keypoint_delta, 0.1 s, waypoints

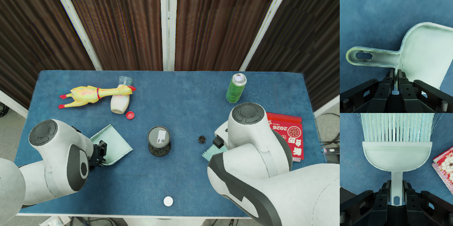R 229 799 126, 19 96 -22, 76 -1 65, 19. L -256 836 154, 12 99 -2, 57 -5 82, 6. Camera 873, -1 93 38, 100 1 0

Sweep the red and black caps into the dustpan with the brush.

R478510548520500515488500493 L500500500497499494503499504
